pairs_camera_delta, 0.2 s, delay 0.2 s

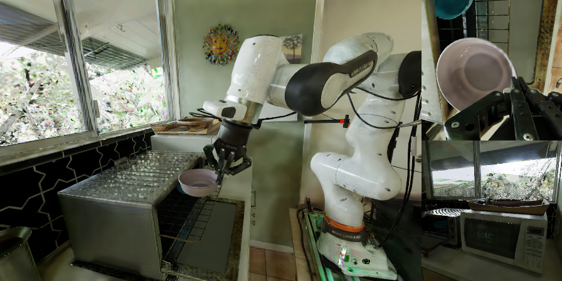R 24 105 441, -25 92 30, 93 32 -19, 4. Camera 476, -4 -97 -22

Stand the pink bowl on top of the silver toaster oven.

position x=-12 y=-48 z=+6 rotation rx=-0.6 ry=-0.7 rz=-1.5 grip=-3
